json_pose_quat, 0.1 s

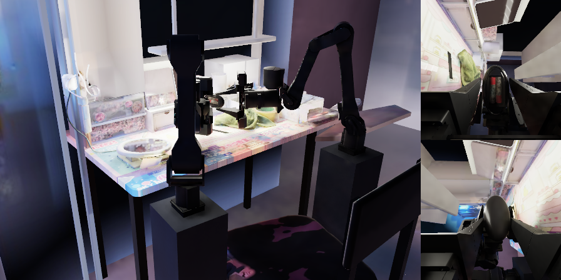R 301 11 146, 54 84 -4, -2 -3 -100, 44. L 326 30 143, 61 -79 -4, 3 -2 100, 52. Camera -685 696 508, 77 -51 -39, -55 -83 0
{"right": {"position": [0.301, 0.011, 0.146], "rotation": [0.665, -0.691, 0.204, -0.196], "gripper": 0.044}, "left": {"position": [0.326, 0.030, 0.143], "rotation": [0.659, 0.679, 0.238, 0.218], "gripper": 0.052}}

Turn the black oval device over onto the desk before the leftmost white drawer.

{"right": {"position": [0.301, 0.010, 0.146], "rotation": [0.665, -0.691, 0.204, -0.197], "gripper": 0.035}, "left": {"position": [0.325, 0.031, 0.143], "rotation": [0.659, 0.680, 0.237, 0.218], "gripper": 0.071}}
